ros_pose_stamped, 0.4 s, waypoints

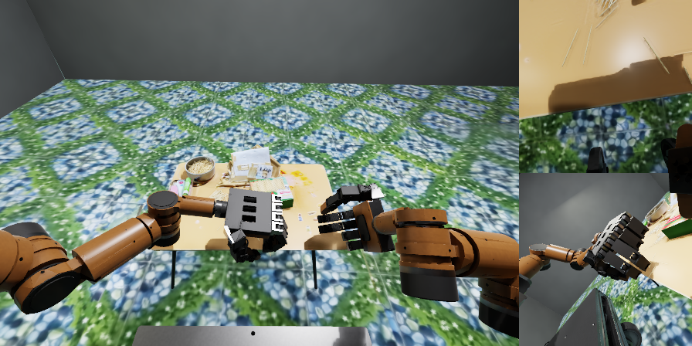R 560 -194 95, 18 98 -12, 4 11 99, 25, tips -97 -80 143, -87 -103 147, -63 -118 143, -37 -90 43, -19 -109 35. L 487 -27 27, -12 1 -99, 57 -82 -7, 24, tips -98 80 143, -87 101 140, -65 120 139, -37 90 42, -18 109 34. Base. Camera 94 -3 660, 76 -1 -65, 0 -100 2
right_pose: {position: {x: 0.5601, y: -0.1936, z: 0.0954}, orientation: {x: 0.076, y: 0.745, z: 0.661, w: 0.052}}
right_gripper: {position: 0.0249}
right_thumb: {thumb_x: -0.0967, thumb_y: -0.0801, thumb_z: 0.1427}
right_index: {index_x: -0.0866, index_y: -0.1025, index_z: 0.1468}
right_middle: {middle_x: -0.0626, middle_y: -0.1181, middle_z: 0.1428}
right_ring: {ring_x: -0.0373, ring_y: -0.0904, ring_z: 0.0425}
right_little: {little_x: -0.0191, little_y: -0.1091, little_z: 0.0346}
left_pose: {position: {x: 0.4873, y: -0.0273, z: 0.0272}, orientation: {x: -0.952, y: -0.299, z: 0.056, w: 0.022}}
left_gripper: {position: 0.0243}
left_thumb: {thumb_x: -0.0978, thumb_y: 0.0798, thumb_z: 0.1434}
left_index: {index_x: -0.0871, index_y: 0.1012, index_z: 0.1399}
left_middle: {middle_x: -0.0651, middle_y: 0.1203, middle_z: 0.1387}
left_ring: {ring_x: -0.0370, ring_y: 0.0905, ring_z: 0.0421}
left_little: {little_x: -0.0185, little_y: 0.1092, little_z: 0.0342}
base: {forward: 0.0000, left: 0.0000, turn_left: 0.000}

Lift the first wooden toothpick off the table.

right_pose: {position: {x: 0.5601, y: -0.1936, z: 0.0955}, orientation: {x: 0.075, y: 0.744, z: 0.662, w: 0.052}}
right_gripper: {position: 0.0245}
right_thumb: {thumb_x: -0.0968, thumb_y: -0.0803, thumb_z: 0.1425}
right_index: {index_x: -0.0868, index_y: -0.1027, index_z: 0.1469}
right_ring: {ring_x: -0.0376, ring_y: -0.0907, ring_z: 0.0423}
right_little: {little_x: -0.0192, little_y: -0.1093, little_z: 0.0344}
left_pose: {position: {x: 0.4792, y: -0.0384, z: 0.0313}, orientation: {x: -0.967, y: -0.240, z: -0.091, w: 0.013}}
left_ring: {ring_x: -0.0369, ring_y: 0.0906, ring_z: 0.0429}
left_little: {little_x: -0.0186, little_y: 0.1094, little_z: 0.0344}
